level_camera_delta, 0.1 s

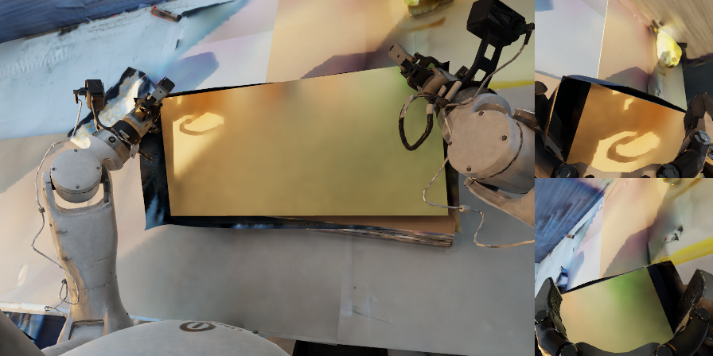R 87 521 414, -19 34 92, 71 70 -11, 120. L -414 518 465, 40 34 85, 70 -71 -5, 120. Camera 754, -30 86 40, 94 33 0

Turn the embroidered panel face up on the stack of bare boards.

R480470484501495502500 L512472481501507497500
